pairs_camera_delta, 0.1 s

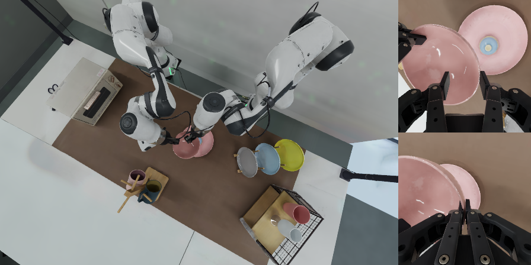R -136 56 771, 28 26 92, -93 -15 33, 6. L -27 31 742, -21 36 91, 77 -51 38, 48. Camera 967, 0 -22 -98

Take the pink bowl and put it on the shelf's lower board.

R: position x=-13 y=+10 z=-4 rotation rx=+0.2 ry=-0.8 rz=+0.2 grip=-6 | L: position x=+2 y=+5 z=+21 rotation rx=-0.2 ry=-0.1 rz=-0.3 grip=+1
